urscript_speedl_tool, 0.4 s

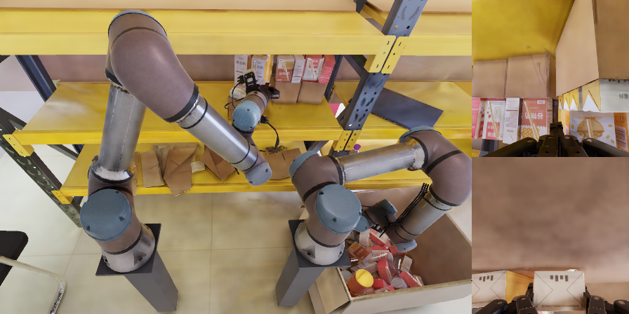R 765 1204 694, 59 64 49, 70 -71 9, 51. L 129 498 851, 31 21 93, -95 0 31, 1. Camera 660, 1 73 69, 100 -2 0

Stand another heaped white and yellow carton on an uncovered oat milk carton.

speedl(in_tool([-0.006, 0.067, -0.185, 0.02, 0.01, -0.02]), a=5) # right
rq_move(167) # right
speedl(in_tool([0.000, 0.013, 0.003, 0.00, 0.00, 0.00]), a=5) # left
rq_move(255) # left
